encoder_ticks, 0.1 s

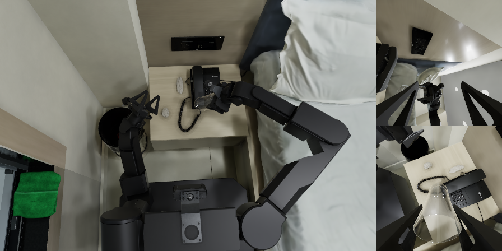R joints -97 46 100 -98 -93 15 53, 469 -124 560, 21 48 -85, 92 -40 0, 61. L joints 17 2 8 102 116 21 -41, 500 117 561, 67 -61 42, -13 46 88, 85. Camera 50 38 1548, 31 -6 -95, -6 -100 4
943,2573,3185,929,995,2215,2649,61,2237,2072,2136,3209,3369,2291,1578,85

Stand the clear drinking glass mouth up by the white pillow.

931,2591,3210,925,991,2234,2718,50,2237,2072,2136,3210,3369,2291,1578,86
